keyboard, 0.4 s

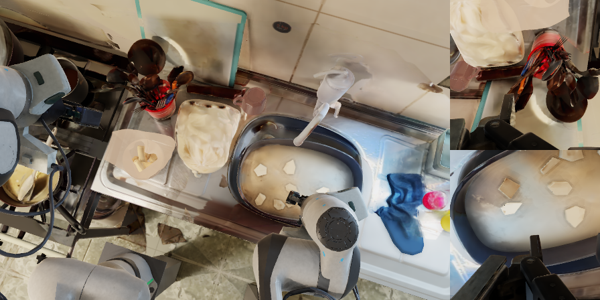R 215 986 89, 9 97 20, -90 -1 44, 46. L -294 751 253, 17 96 21, -94 10 31, 88. Camera 1368, 0 97 23, 100 0 0

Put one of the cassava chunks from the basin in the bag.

R> a28 f36 w7 k3 e2 j2 L> a16 r15 w3 k5 e1
